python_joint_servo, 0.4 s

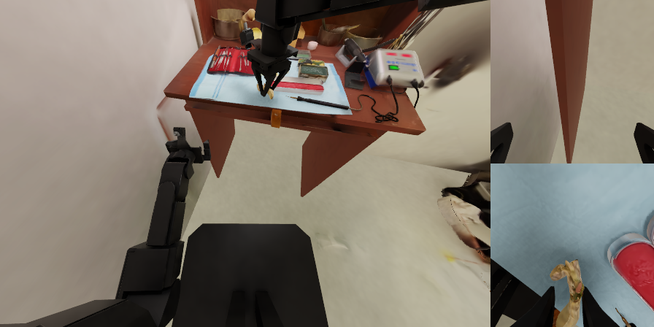R joints -107 17 110 -89 -115 -27 73, 583 -34 28, 0 1 -100, 64 -77 -1, 23. L joints -4 -5 0 106 5 -1 -32, 559 222 -171, 94 -2 -34, -3 -100 -1, 100. Torso joints 200. Base. Camera 217 27 254, 50 -1 -87, 0 -100 1
right.servo_j([-1.861, 0.288, 1.919, -1.561, -2.000, -0.479, 1.276])
right.gripper.move(0.023)
left.servo_j([-0.064, -0.092, 0.007, 1.849, 0.085, -0.012, -0.560])
left.gripper.move(0.100)
torso.move(0.200)
base.move(0.000, 0.000, 0.000)

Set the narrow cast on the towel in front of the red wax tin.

right.servo_j([-1.852, 0.288, 1.925, -1.562, -2.000, -0.479, 1.262])
right.gripper.move(0.001)
left.gripper.move(0.099)
base.move(0.000, 0.000, -0.001)
